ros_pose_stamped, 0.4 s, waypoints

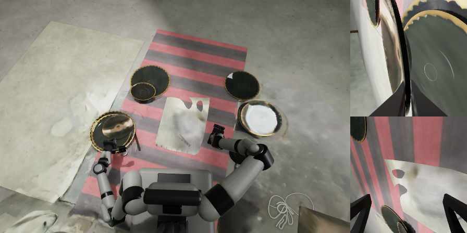R 417 -261 233, 64 -18 -74, -69 27 -67, 87. L 383 421 137, 86 -6 -51, -51 1 -86, 5. Camera -25 -8 1389, 43 1 -90, 3 -100 0
right_pose: {position: {x: 0.4169, y: -0.2610, z: 0.2329}, orientation: {x: -0.537, y: 0.764, z: -0.278, w: 0.227}}
right_gripper: {position: 0.0866}
left_pose: {position: {x: 0.3827, y: 0.4207, z: 0.1369}, orientation: {x: -0.601, y: 0.629, z: -0.364, w: 0.332}}
left_gripper: {position: 0.0053}

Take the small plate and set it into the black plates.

right_pose: {position: {x: 0.4234, y: -0.3084, z: 0.2400}, orientation: {x: -0.514, y: 0.789, z: -0.277, w: 0.191}}
right_gripper: {position: 0.0880}
left_pose: {position: {x: 0.3691, y: 0.4586, z: 0.1143}, orientation: {x: -0.635, y: 0.594, z: -0.340, w: 0.357}}
left_gripper: {position: 0.0000}
